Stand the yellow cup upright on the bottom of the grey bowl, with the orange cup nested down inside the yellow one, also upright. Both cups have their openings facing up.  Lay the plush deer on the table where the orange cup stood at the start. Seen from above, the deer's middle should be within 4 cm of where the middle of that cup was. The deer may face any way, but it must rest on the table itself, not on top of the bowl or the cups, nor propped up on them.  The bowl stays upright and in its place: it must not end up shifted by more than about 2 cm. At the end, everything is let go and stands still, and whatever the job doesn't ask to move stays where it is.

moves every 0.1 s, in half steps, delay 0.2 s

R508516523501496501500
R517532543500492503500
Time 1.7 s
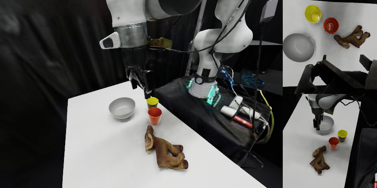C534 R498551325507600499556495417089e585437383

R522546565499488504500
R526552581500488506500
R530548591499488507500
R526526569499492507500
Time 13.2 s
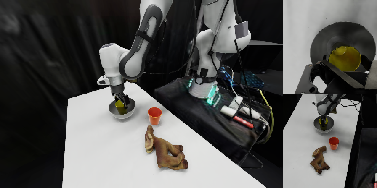C534 R465597362500600500573500432088e551456378

R533424488500504500500
R569410476501510499500
R601416468501512499500
R622430467501516499500
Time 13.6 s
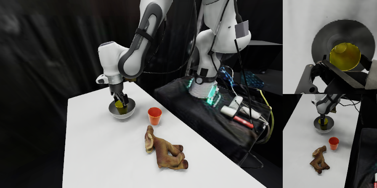C534 R464594360499600499573500432088e552455378

R630446473503516497500
R602460489504512499500
R596468492504512501500
R593472492504512501500
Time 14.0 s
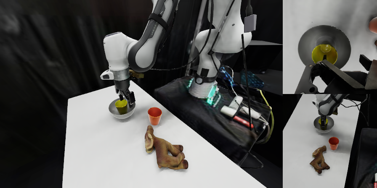C534 R476587353500600498569498428088e561448378

R602474487504514501500
R585474492504510501500
R588474489504510504500
R593474487504512504500
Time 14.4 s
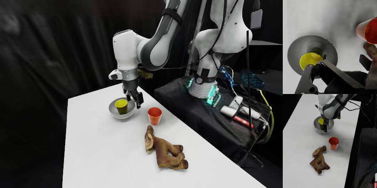C534 R487587349502600498566498425088e568444379

R601476482504512504500
R586476488503510503500
R579478489503510503500
R569480493503510503500
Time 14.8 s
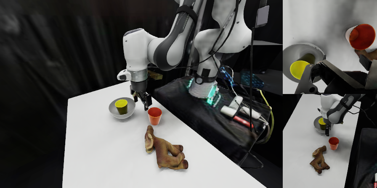C534 R498586345502600499562498422088e573442379

R564484496504510504500
R559484498504510504500
R554484500501508504500
R542482503501506504500
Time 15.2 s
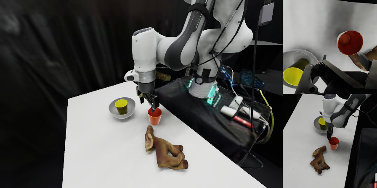C534 R506586342502600499559498419088e577440380

R537484506501506504500
R534486506501508504500
R534488503503510503500
R535490502503510503500
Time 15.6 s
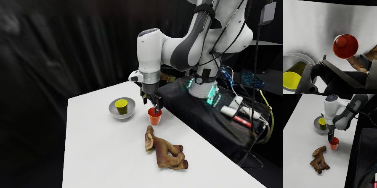C534 R509587341501600499558498418088e578439380

R535492502503510503500
R531490503501508504500
R525488506501506504500
R523486509
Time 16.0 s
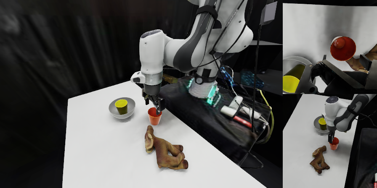C534 R512588340502600499555498416088e579439380

R520484509
R518482507
R518482507
R518482507
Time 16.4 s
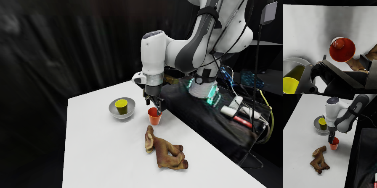C534 R512589340501600499554499416088e579439380

R514484506
R508490506
R501494504
hold
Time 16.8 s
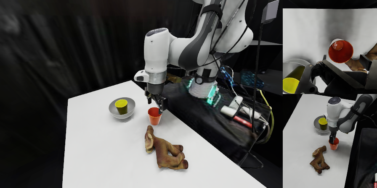C534 R515587341500600500553500415088e581438381

R496504501
R496506501
R496506501
R496506501
